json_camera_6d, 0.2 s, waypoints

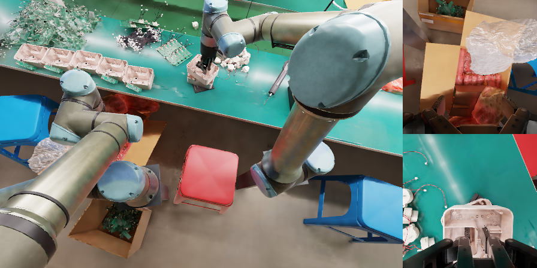R 21 -298 870, -8 36 93, -62 71 -33, 21. L -412 -44 777, -28 29 92, -93 -30 -18, 87. Camera 790, 7 -35 -94
{"right": {"position": [0.021, -0.298, 0.870], "rotation": [0.778, 0.607, -0.164, -0.623, 0.710, -0.328], "gripper": 0.021}, "left": {"position": [-0.412, -0.044, 0.777], "rotation": [-0.225, 0.906, -0.359, -0.934, -0.305, -0.184], "gripper": 0.087}}

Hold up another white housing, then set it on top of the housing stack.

{"right": {"position": [0.022, -0.307, 0.846], "rotation": [0.778, 0.607, -0.165, -0.623, 0.710, -0.329], "gripper": 0.020}, "left": {"position": [-0.412, -0.044, 0.777], "rotation": [-0.224, 0.906, -0.359, -0.934, -0.305, -0.185], "gripper": 0.088}}
